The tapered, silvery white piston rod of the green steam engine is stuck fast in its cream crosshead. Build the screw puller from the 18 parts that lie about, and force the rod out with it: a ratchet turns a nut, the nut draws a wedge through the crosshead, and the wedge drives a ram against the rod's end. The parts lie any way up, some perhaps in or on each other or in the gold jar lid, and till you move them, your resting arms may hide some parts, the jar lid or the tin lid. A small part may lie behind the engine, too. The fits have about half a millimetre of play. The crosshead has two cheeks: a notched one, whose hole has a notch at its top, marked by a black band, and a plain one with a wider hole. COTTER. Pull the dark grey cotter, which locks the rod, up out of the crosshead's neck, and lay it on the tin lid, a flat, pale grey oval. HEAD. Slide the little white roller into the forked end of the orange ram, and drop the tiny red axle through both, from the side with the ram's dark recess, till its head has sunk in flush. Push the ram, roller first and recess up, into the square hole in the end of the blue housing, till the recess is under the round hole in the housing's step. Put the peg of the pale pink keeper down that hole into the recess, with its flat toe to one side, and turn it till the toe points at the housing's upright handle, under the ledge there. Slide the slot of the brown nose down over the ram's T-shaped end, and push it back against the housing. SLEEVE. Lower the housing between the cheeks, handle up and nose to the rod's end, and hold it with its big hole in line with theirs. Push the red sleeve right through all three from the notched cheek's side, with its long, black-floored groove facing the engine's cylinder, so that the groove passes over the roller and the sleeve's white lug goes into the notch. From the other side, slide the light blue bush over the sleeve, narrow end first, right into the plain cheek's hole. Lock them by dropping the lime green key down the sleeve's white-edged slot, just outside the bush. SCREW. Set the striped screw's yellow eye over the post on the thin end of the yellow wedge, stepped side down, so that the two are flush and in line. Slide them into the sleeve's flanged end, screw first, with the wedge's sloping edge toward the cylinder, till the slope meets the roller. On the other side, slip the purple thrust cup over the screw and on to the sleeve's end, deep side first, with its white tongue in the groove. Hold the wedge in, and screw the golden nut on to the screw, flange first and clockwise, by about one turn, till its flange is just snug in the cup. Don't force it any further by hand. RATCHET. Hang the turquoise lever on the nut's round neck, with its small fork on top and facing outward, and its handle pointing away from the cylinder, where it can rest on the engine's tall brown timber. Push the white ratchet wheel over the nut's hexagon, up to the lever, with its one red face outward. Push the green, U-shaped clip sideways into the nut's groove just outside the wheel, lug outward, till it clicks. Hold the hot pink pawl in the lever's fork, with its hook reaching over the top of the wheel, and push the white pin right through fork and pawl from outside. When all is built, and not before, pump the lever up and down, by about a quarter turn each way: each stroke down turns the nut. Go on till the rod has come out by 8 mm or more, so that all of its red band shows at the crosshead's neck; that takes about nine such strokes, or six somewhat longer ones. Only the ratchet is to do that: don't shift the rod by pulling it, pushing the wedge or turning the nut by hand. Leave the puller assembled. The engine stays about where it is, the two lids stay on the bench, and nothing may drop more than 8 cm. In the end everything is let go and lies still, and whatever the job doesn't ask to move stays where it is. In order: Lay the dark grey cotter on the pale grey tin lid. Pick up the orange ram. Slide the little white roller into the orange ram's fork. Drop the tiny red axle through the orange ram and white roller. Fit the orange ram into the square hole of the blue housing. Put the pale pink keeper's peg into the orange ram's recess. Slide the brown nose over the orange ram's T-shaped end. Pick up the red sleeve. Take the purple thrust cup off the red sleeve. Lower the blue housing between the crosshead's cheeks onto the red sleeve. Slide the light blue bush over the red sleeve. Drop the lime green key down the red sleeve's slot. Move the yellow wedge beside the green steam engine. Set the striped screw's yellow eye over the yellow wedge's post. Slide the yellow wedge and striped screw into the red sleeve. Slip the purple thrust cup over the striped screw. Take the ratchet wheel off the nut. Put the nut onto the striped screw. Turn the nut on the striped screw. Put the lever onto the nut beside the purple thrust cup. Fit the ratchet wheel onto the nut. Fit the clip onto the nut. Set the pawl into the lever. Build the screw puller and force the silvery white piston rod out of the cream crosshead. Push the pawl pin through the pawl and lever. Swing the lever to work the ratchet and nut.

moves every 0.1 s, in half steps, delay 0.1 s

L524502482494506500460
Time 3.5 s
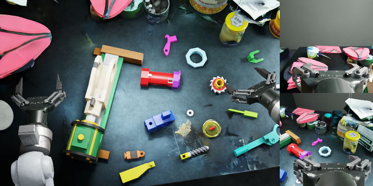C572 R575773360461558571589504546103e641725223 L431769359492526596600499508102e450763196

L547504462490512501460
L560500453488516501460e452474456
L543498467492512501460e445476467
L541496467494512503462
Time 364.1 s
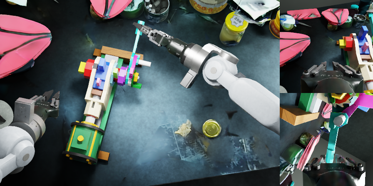C572 R500771400420510559461417460027e619738292 L441780348516571569598499479018e377679238

R460388398588494483500
R461418394580494485500e521490488
R464436399571496486500e511498489
R471462415555496489500
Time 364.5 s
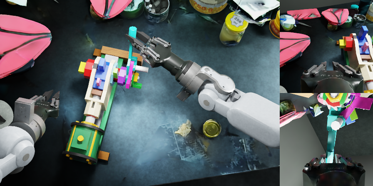C572 R495752382418485556452464420027e625736288 L441780348516571569598499479018e377679238

R476472432543496492500
R487482465522498496500
R491488487e495512488
R500494522483498507500e493514489
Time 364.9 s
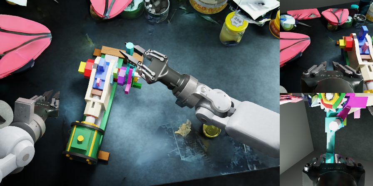C572 R492749371416477550452488413027e626737286 L441780348516571569598499479018e377679238

R506498547467500511500
R514508573449500516500
R513520583436498519500
R516538594426500522500
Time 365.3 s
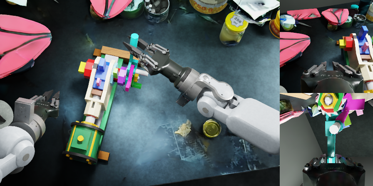C572 R494755381418487555454458422027e624738286 L441780348516571569598499479018e377679238

R520558600418502523500
R521584590412502523500
R518600578408502522500
R513612555410502523500
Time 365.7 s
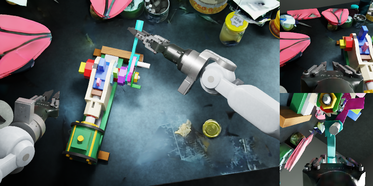C572 R497771397417511555465413465027e619740290 L441780348516571569598499479018e377679238

R509614537414502523500
R507610517420504519500
R502598504426504516500
R500576494443502513500
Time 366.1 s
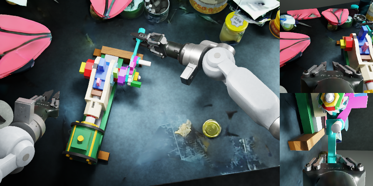C572 R497798400414531541481407530027e608743296 L441780348516571569598499479018e377679238

R501560492457502510500
R502530498477502506500e485496515
R503508506494502500500e499492512
R505476514516500495500
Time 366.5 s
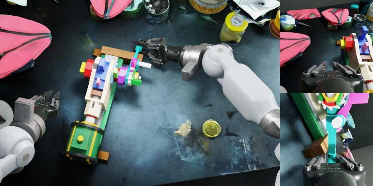C572 R498806398413534535485413548027e604744298 L441780348516571569598499479018e377679238

R504450522535500493500
R500414524555500491500
R488386519569498488500
R482362500581496487500
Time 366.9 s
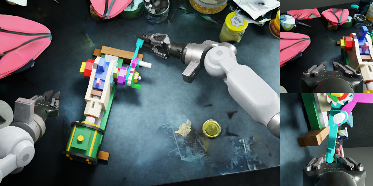C572 R501797403417531546476405521027e609742296 L441780348516571569598499479018e377679238

R479350484588494485500
R472350453592494484500e554472480
R469352437594496482500
R461374408592494482500
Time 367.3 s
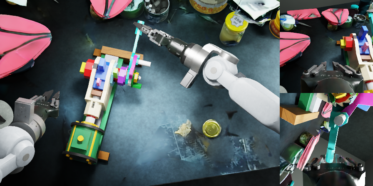C572 R500771401420509559461417460027e620738292 L441780348516571569598499479018e377679238

R460388398590494483500
R461418394580494485500
R464436399571494486500
R471460415555496489500
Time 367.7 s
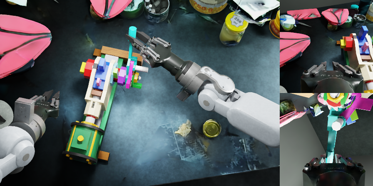C572 R495752382418484555452464420027e625736288 L441780348516571569598499479018e377679238

R478474432541498491500
R485482463520498496500e496520480
R491488487e493518483
R502490524483500509500
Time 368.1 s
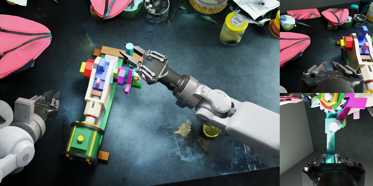C572 R492749371417477550451487413027e626737285 L441780348516571569598499479018e377679238

R504496547467498511500
R510510571451498516500
R515516588438500519500e485504515
R516542594424500520500e479508516
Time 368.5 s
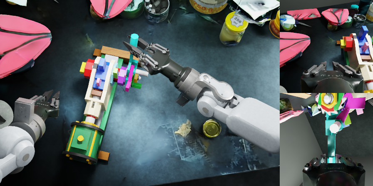C572 R494754381418487555454458422027e625738286 L441780348516571569598499479018e377679238

R520560598416500523500
R523588590412502523500
R520602578410502523500
R515618557408504520500
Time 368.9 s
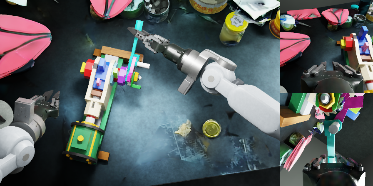C572 R497771397417510555466413464027e619740290 L441780348516571569598499479018e377679238

R511620537412504521500
R507610517420502519500
R504604502426502516500
R502578496443504513500
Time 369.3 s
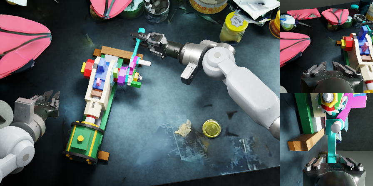C572 R497795400414529542480405524027e609743295 L441780348516571569598499479018e377679238

R503564492455504508500
R504536496478502504500e487494517
R505510506e499490514
R502500504
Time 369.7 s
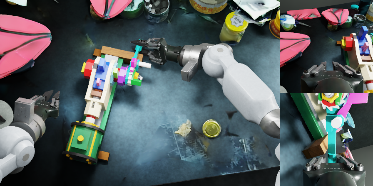C572 R497805398413534535485413548027e603745298 L441780348516571569598499479018e377679238

R501498506
R502496504
R500496504
R500496504
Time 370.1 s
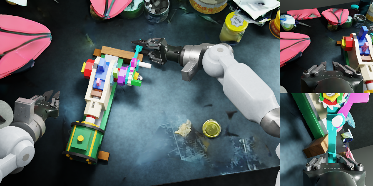C572 R498806398413534535485413547027e603744299 L441780348516571569598499479018e377679238

R498496502
R498496502
R498496500
R498496500
R498496500
R498498500
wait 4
R499474510516500495500
R502452520533500493500
R500418520553498488500
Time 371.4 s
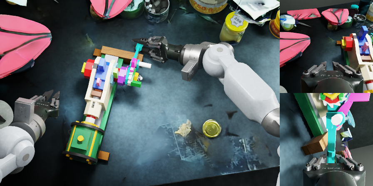C572 R499801401414533540482409537027e606743298 L441780348516571569598499479018e377679238

R501402516567498486500
R494378498580498483500
R491370483586498481500
R480364452592496482500
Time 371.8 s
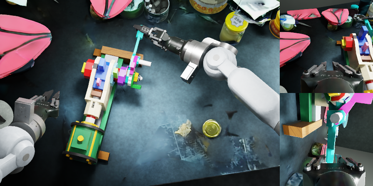C572 R500779404419518555468407483027e616739294 L441780348516571569598499479018e377679238

R477368434594496480500
R471388409590496479500e542478479
R468402401588496479500
R467430395580496481500
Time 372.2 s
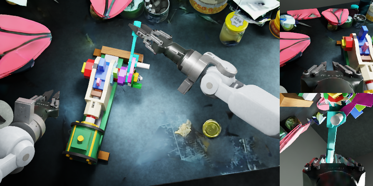C572 R497757392419495559456439434027e623736290 L441780348516571569598499479018e377679238

R472448399572498484500
R477472416555498489500
R482484432541498491500
R491494463520498496500e496520476
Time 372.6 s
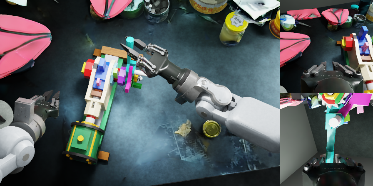C572 R492748373417476550452486414027e626736287 L441780348516571569598499479018e377679238

R495496486e496518480
R506500525484502505500
R510506547467500509500
R514518569449500514500
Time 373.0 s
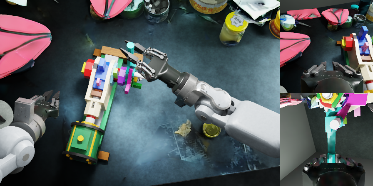C572 R492749374417479552453478415027e625738285 L441780348516571569598499479018e377679238

R521530586436500517500e489504511
R520550592424500520500e481508514
R526570600416502521500
R529598591412502519500
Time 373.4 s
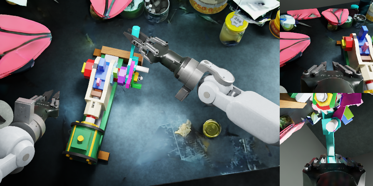C572 R495759389418497556460433438027e622738288 L441780348516571569598499479018e377679238

R528616579408504520500
R523630556408504518500
R517634536410504517500
R513628513418502515500
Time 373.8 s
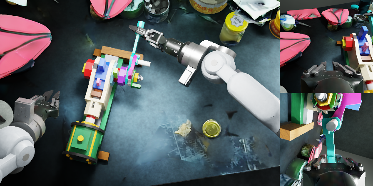C572 R497781401416520550474403495027e614741294 L441780348516571569598499479018e377679238

R510618497427502514500
R507594489441502509500
R505578484453502506500
R507544493476502502500
